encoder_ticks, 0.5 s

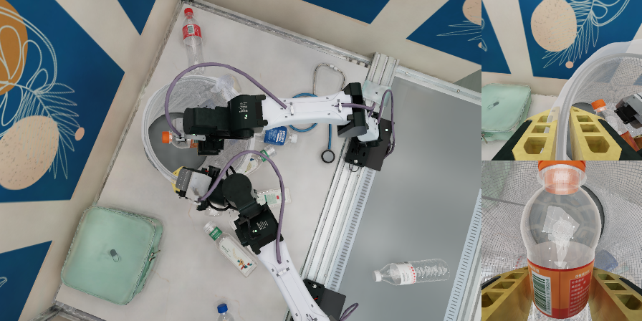R joints 23 123 124 -60 0 0, 485 -86 193, 47 20 -86, 40 -92 0, 54. L joints -41 106 92 -1 -43 -15, 478 37 312, 98 5 -20, 7 -100 7, 12. Camera 325 17 985, 4 -10 -99, -94 -35 0
2313,3451,3463,1364,2052,2051,54,1577,3259,3092,2032,1560,1875,12

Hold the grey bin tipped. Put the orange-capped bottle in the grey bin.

2305,3598,3541,1391,2050,2051,43,1577,3259,3092,2032,1561,1875,0
